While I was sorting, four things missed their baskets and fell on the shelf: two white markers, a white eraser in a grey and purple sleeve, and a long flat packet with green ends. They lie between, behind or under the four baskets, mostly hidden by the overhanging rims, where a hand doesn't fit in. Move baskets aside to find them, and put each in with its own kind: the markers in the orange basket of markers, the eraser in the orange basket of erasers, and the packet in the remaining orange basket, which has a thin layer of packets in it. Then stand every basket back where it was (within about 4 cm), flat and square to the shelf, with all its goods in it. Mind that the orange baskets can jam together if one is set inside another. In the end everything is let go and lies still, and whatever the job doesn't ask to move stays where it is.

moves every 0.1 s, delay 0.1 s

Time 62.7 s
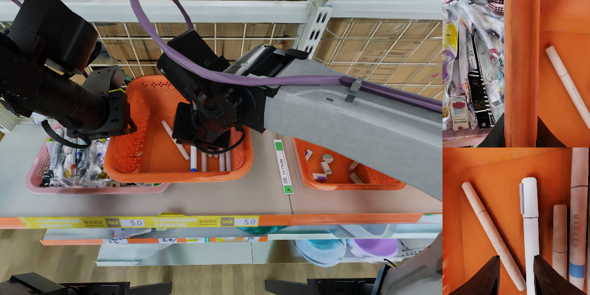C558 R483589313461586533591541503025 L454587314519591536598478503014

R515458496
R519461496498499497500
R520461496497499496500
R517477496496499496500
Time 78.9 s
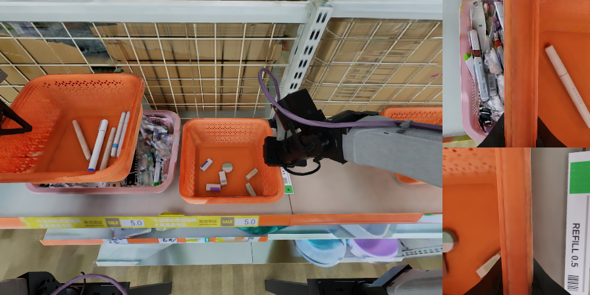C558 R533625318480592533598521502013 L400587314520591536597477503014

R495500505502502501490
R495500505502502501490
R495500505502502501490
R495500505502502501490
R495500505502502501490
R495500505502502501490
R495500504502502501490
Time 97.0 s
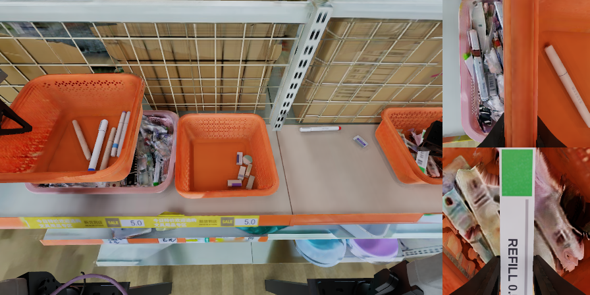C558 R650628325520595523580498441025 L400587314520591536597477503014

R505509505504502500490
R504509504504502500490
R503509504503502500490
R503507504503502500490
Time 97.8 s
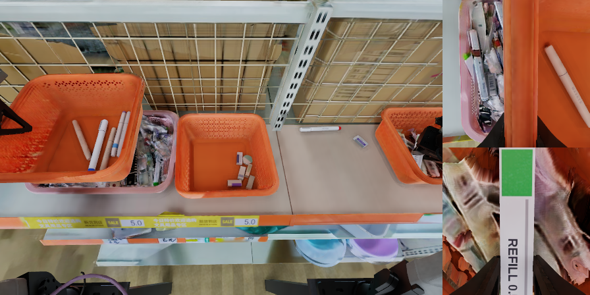C558 R650633325519595523580498440025 L400587314520591536597477503014

R503501505504501500490
R503500505504502500490
R503500504503502500490
R503500504503501500490
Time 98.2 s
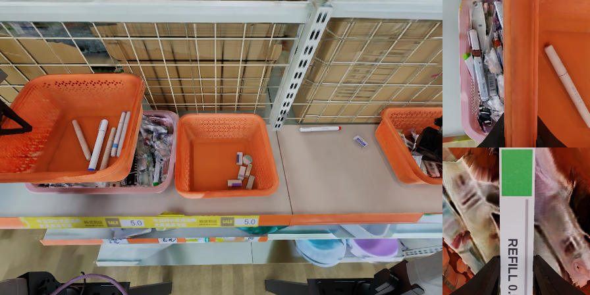C558 R650634325520595523580498440025 L400587314520591536597477503014

R503500504503501500490
R503500504503501500490
R503500504503501500490
R503500504503501500490
R503499504503501500490
R502499503503501500490
R500499503
R499500502
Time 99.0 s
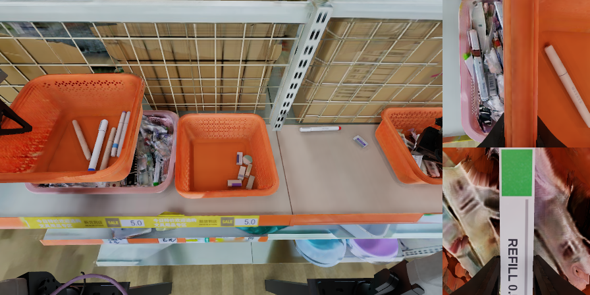C558 R651633326520595524580498440025 L400587314520591536597477503014

hold
hold
hold
hold
hold
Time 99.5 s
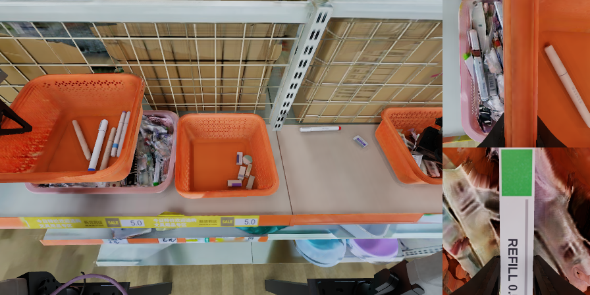C558 R651634326520595525580499439025 L400587314520591536597477503014

hold
hold
R500498501
R500498500500500500516
R500498500500500500516
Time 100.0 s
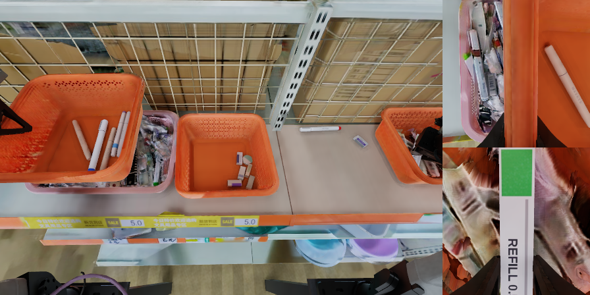C558 R651634326520595525579500439025 L400587314520591536597477503014

R500498500500500500514
hold
R501498500
hold
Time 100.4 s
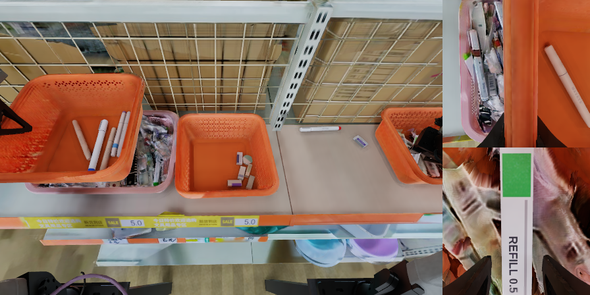C558 R651634326520595525579500439039 L400587314520591536597477503014

R501488500
R501479500
R499457501502502498500
R499435504505503495500
R495417506509506491500
R493408507512508487500
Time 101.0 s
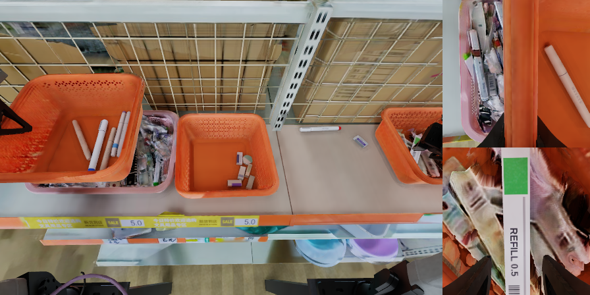C558 R651623326521594527577501437039 L400587314520591536597477503014

R481419506512510486500
R472433506512511486500
R464457503510511487513
R461476500509511488513
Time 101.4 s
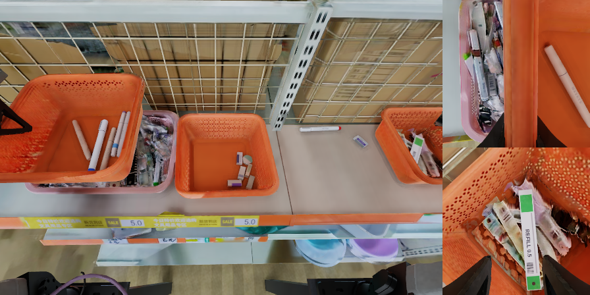C558 R642601329535586537573500432045 L400587314520591536597477503014

R464485501509512488507
R467486503511513487510
R469484506513513486510
R468483506515513486505
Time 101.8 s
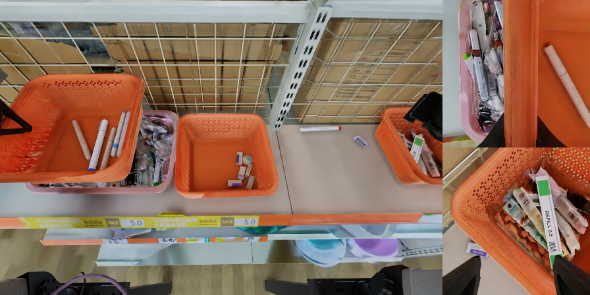C558 R628602329543582538569497428058 L400587314520591536597477503014

R481482505513512488500
R485490507514512488506
R485498509514513487506
R484502508513512488500
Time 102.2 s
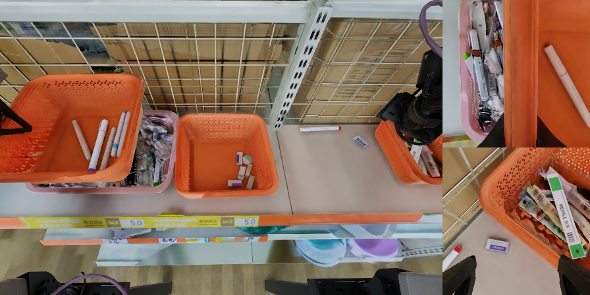C558 R617603331552575541564497423065 L400587314520591536597477503014

R487509513513511488500
R496516516514512488500
R498528516512512488500
R500518512510509490500
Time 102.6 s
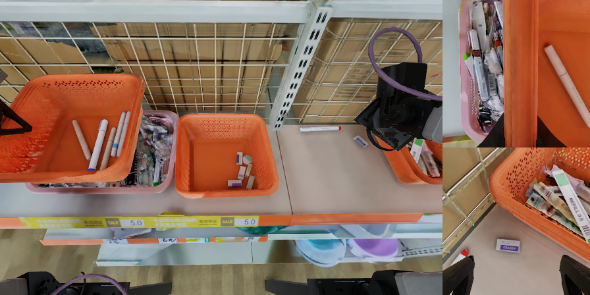C558 R611613334562566542558498418066 L400587314520591536597477503014

R502512513511508491500
R505506513511507492500
R504511512509507492500
R502514509506505493500
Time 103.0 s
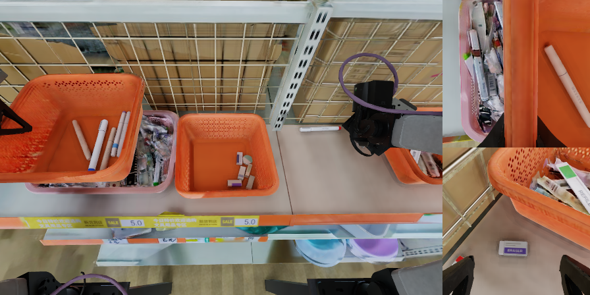C558 R610620337567561543554500416066 L400587314520591536597477503014

R502511507506505493500
R502503505506504494500
R504501503504503495500
R505500502503503495500
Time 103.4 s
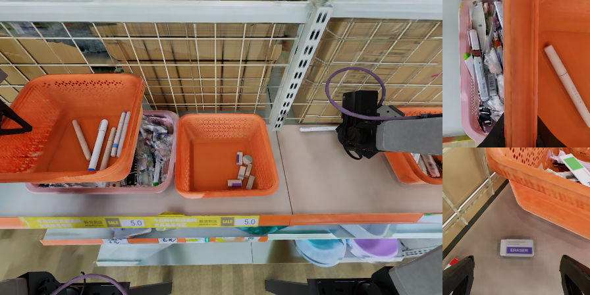C558 R610625338569558543552501415066 L400587314520591536597477503014

R505502500501503496500
R506505498499502496500
R506505497499502496500
R506506497499502496500
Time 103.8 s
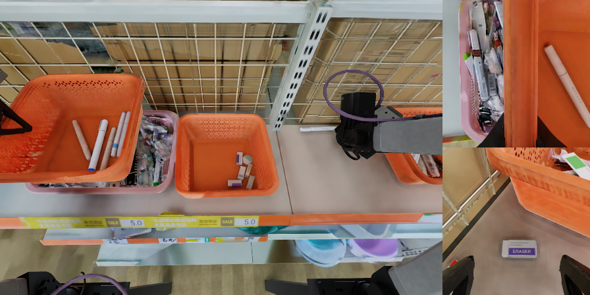C558 R610626339569558543552501415066 L400587314520591536597477503014

R506504498499502496500
R506501498499502496500
R505499498499502496500
R505498499500501496500
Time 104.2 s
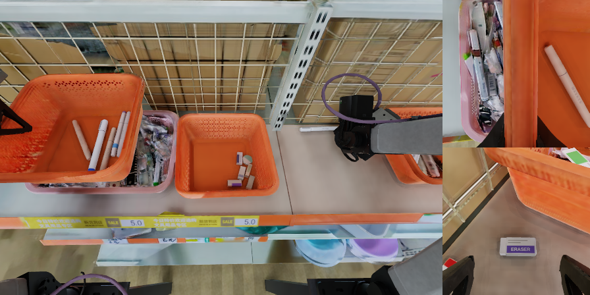C558 R611628338570558543552501415066 L400587314520591536597477503014

R505498499500501496500
R505498498499501496500
R505498498499502496500
R505498498499502496500
R504498498499502496500
R504498498499502496500
R504498498499502496500
R504498498499502496500
R504498498499502496500
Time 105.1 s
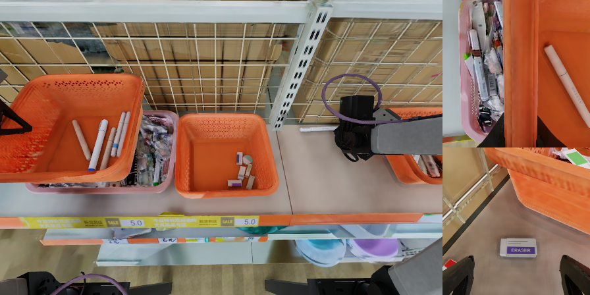C558 R611628338570557543552501415066 L400587314520591536597477503014

R504498499499501497500
R503498499
R502498500
R501498500
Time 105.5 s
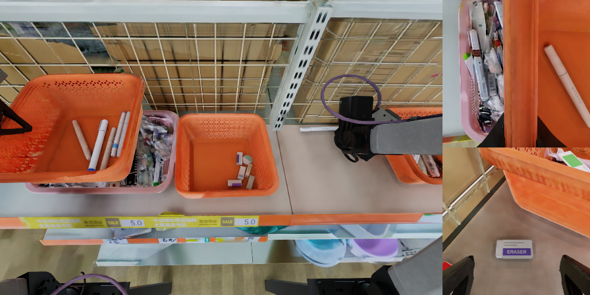C558 R611628338571556542551499414066 L400587314520591536597477503014

R501498501
R501498501
R501498501
R501498501
R501498501
R501498501
R501498501
hold
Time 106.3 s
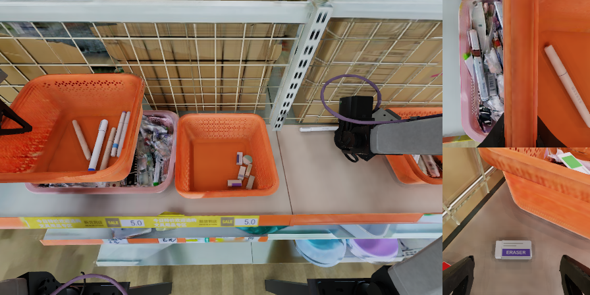C558 R612628338572556541551498414066 L400587314520591536597477503014

hold
R503505503
R505511506
R508518508
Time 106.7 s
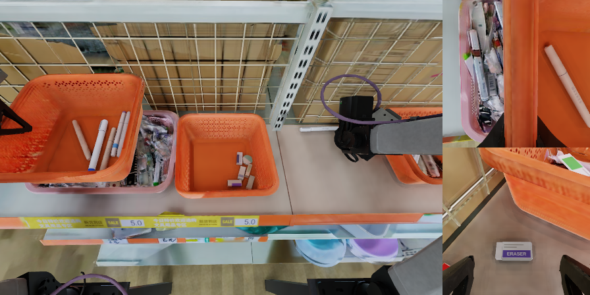C558 R612629338572556541551498414066 L400587314520591536597477503014

R508518509
R506513511
R504508513503499500500
R501503513504499501500
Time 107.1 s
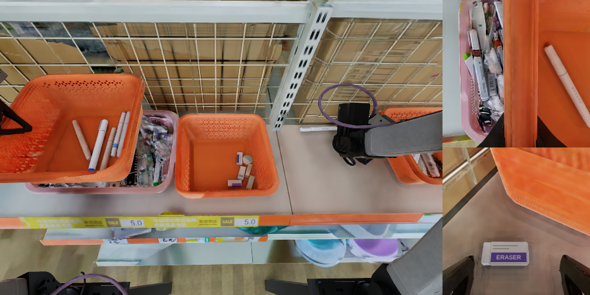C558 R615635339573556539550496413066 L400587314520591536597477503014

R501503511503499501500
R502503509503499501500
R503505509
R503507508
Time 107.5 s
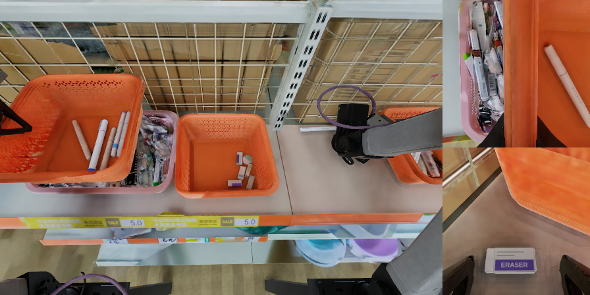C558 R616637340574555540549497413066 L400587314520591536597477503014

R501506508
R501505508501498502500
R499502508502498502500
R498502507501498502500
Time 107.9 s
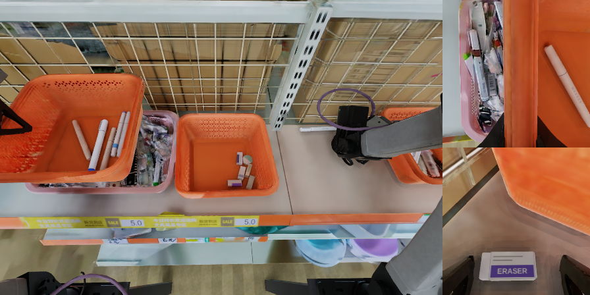C558 R618638341574554540549497413066 L400587314520591536597477503014

R497502507501498502500
R497502506501498503500
R497502506501498503500
R497502505501498503500
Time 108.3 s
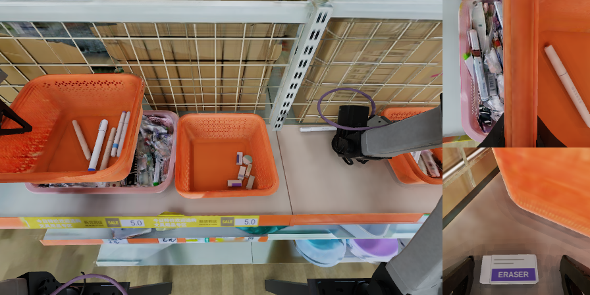C558 R618638341574554540549497413066 L400587314520591536597477503014

R497502505501498502500
R497502505501498502500
R497502505501498502500
R497503505501498503500
R497503505500498503500
R497502504500498502500
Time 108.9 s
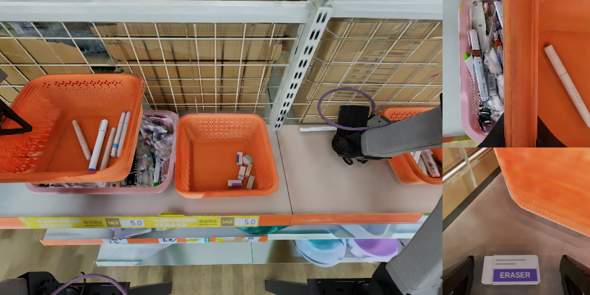C558 R618638341574554540550497413066 L400587314520591536597477503014

R497502504
R498502503
R498502503
R498502503
R498502503
R498502503
R498502503
R498502503
R498502503
R498502502
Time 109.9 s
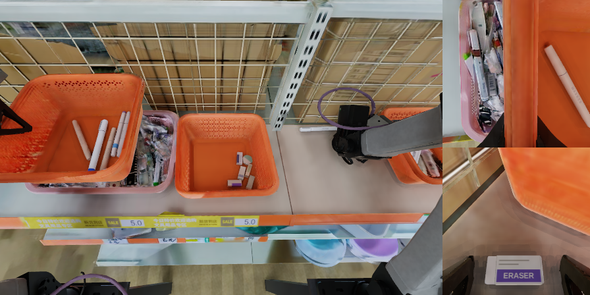C558 R617638342573555541550498414066 L400587314520591536597477503014

R499502500
hold
R499502500
R499502499
hold
R499502499
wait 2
R499502499
hold
R499502499
R499502500
R500502500500500500460
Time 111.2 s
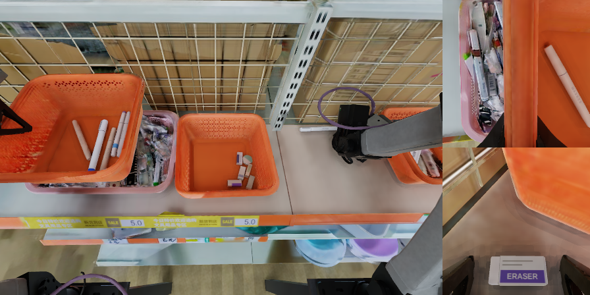C558 R617638342572555542551498414066 L400587314520591536597477503014

R500502500500500500460
R500502499500500500460
R500502498499500500460
R500502498499500500460
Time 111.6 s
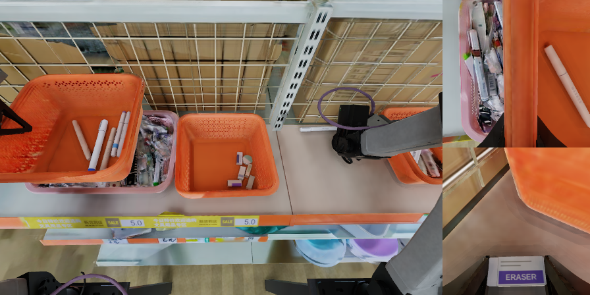C558 R617638343572555542551499414041 L400587314520591536597477503014

R500502498499500500460
R500501498
R500499498
R500499498
R500499498
R500499498
R500499498
R500499498
R500499498
R500499498
R500499498
R500499498
R500499498
hold
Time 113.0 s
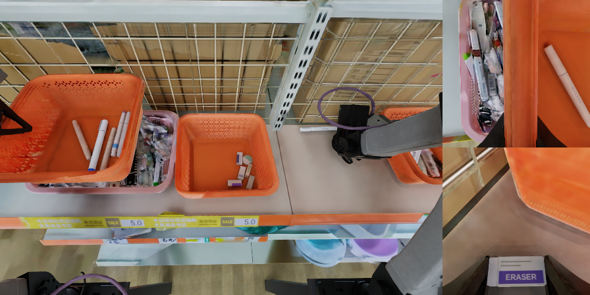C558 R617638343572555542551499414041 L400587314520591536597477503014

hold
hold
hold
hold
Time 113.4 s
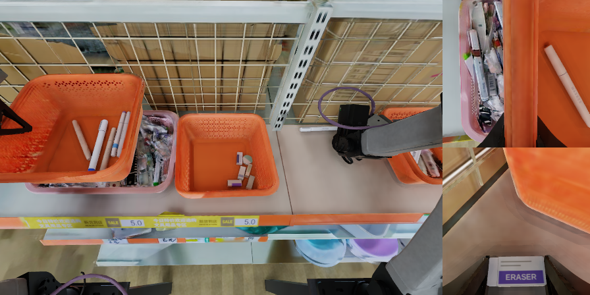C558 R617638342572555542551498414041 L400587314520591536597477503014

R497493498
R493487496
R482476492
R473465491502499501490
R464463491501497502490
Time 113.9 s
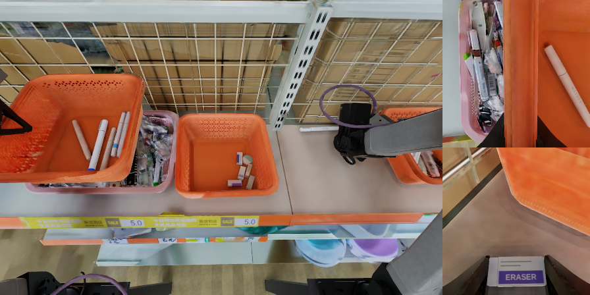C558 R613634340570558541553496415041 L400587314520591536597477503014

R462468490500497502490
R463477487498497503490
R473486488498499502490
R473484490498498502490
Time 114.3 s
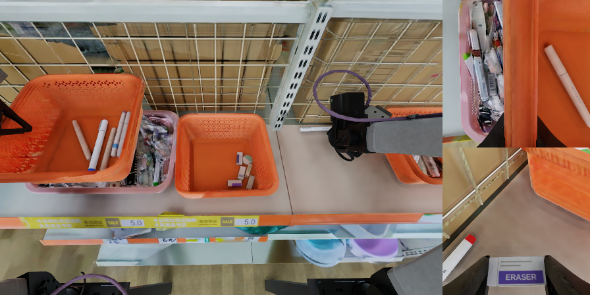C558 R601625337565561545559496419041 L400587314520591536597477503014

R470480492499498503490
R463474494500496504490
R469475498502497504490
R470475498502497504490
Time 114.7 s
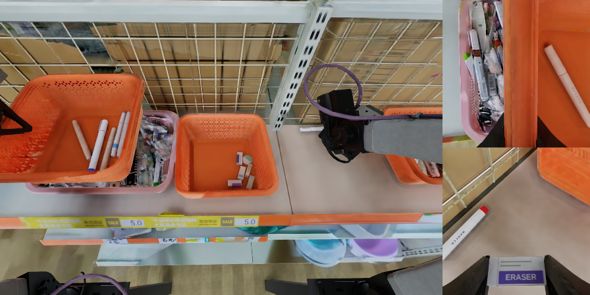C558 R591620333561565546564494423041 L400587314520591536597477503014

R468477495500497504490
R461475495499496505490
R467477497501497505490
R468477496501498505490
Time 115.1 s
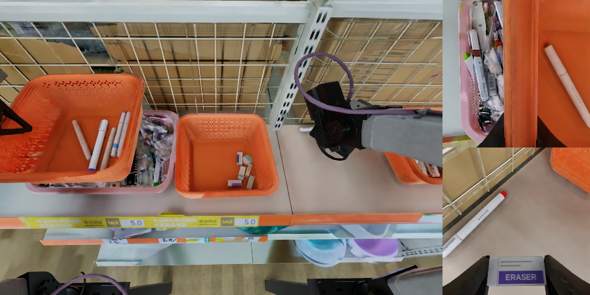C558 R580615331555569547569494428041 L400587314520591536597477503014

R467478493500497505490
R461475493499496506490
R468477496501497505490
R468478495501498505490
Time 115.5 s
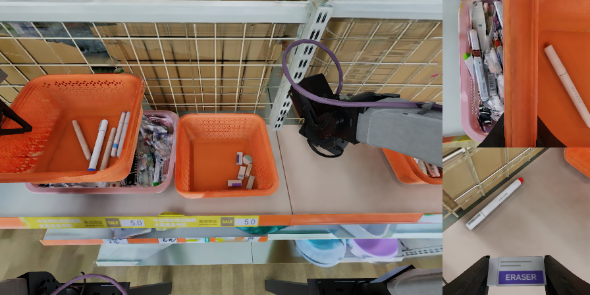C558 R570609329550572548573495432041 L400587314520591536597477503014

R466480493500497505490
R458478493499496505490
R467482496500497505490
R467487496499498504490
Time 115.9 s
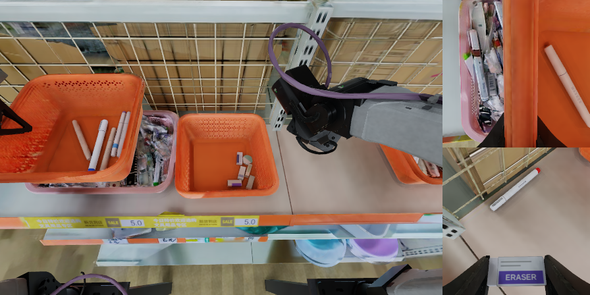C558 R558603327543575550577498437041 L400587314520591536597477503014

R465493494497498503490
R457493495497497504490
R463495497498498503490
R465498497498499503490
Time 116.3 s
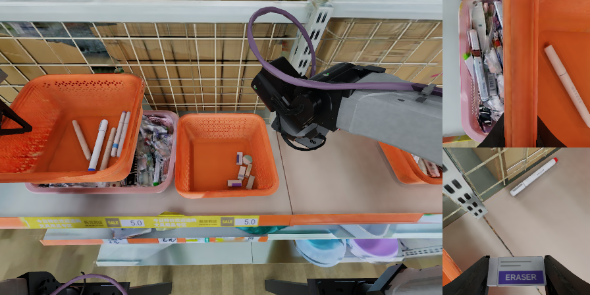C558 R547600325538578550581499441041 L400587314520591536597477503014

R463499497498499503490
R455498497498497503490
R462499497499498503490
R463499497498498503490
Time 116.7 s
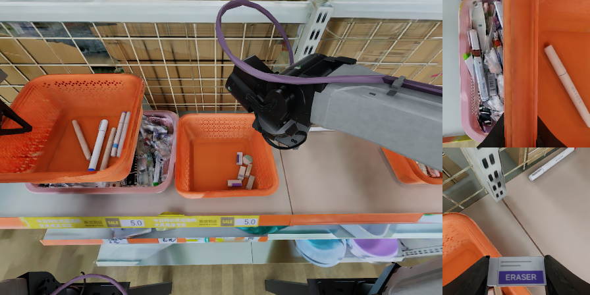C558 R535599324533580549583500445041 L400587314520591536597477503014

R462499497498498503490
R455498497498497503490
R462500497498498503490
R463505496498498502490
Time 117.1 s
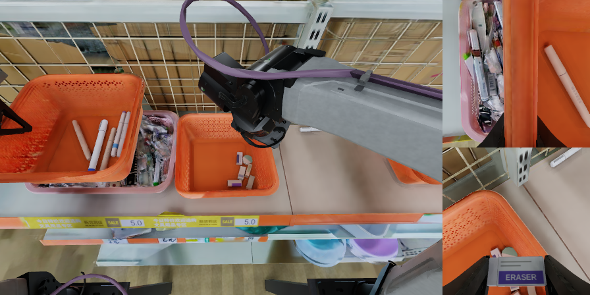C558 R523597323528583549586501449041 L400587314520591536597477503014

R462509497497498502490
R460511498498498502490
R461522499498497502490
R467531500498498502490
